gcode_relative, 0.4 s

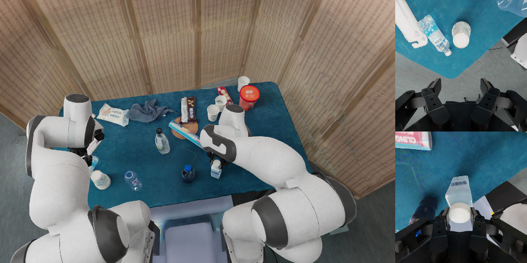R 274 -142 164, -28 16 -95, -57 -82 3, 35. L 263 437 278, -30 31 -90, -71 -70 -1, 70. Camera -142 -26 1190, 50 -3 -87, -5 -100 1

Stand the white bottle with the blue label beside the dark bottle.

T1 G91 G1 X0.4 Y0.3 Z-10.1 A-0.1 B-0.2 C0.0 S0.2
T2 G91 G1 X0.0 Y0.0 Z0.0 A0.0 B0.0 C0.0 S69.8
